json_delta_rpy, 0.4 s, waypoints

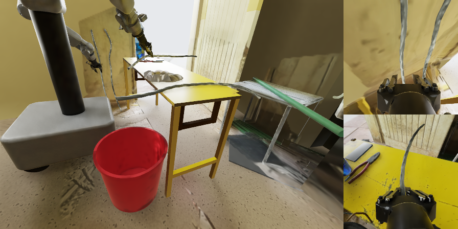R 519 -24 76, 58 34 -74, 43 -90 -8, 13. L 183 591 -162, 23 56 -79, 95 -31 6, 41. Camera 176 -1029 199, 42 78 -47, 90 -43 7

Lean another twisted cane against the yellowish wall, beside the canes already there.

{"right": {"position": {"x": -12.0, "y": 79.2, "z": 129.0}, "rotation": {"roll": 20.2, "pitch": 1.0, "yaw": 9.7}, "grip": 0.00}, "left": {"position": {"x": 30.4, "y": -75.6, "z": 138.8}, "rotation": {"roll": 16.7, "pitch": -2.9, "yaw": -11.8}, "grip": 0.48}}
